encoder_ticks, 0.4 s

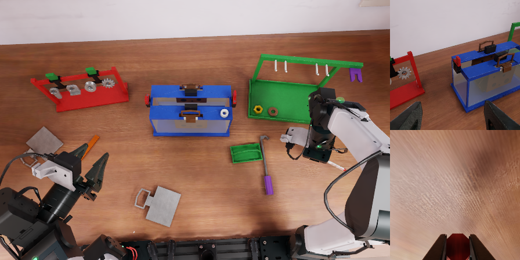R joints -10 101 61 -57 19 -70, 257 -349 53, -17 -30 -94, 88 -48 -1, 17. L joints 39 32 28 -24 64 27, 232 251 249, 88 -43 -20, -44 -90 -1, 50. Camera 72 27 797, 35 -1 -94, -4 -100 0
1933,3194,2747,1396,2260,1248,17,2496,2414,2371,1771,2775,2354,50

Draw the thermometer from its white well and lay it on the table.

1922,3251,2711,1473,2299,1231,0,2496,2414,2371,1771,2775,2354,50
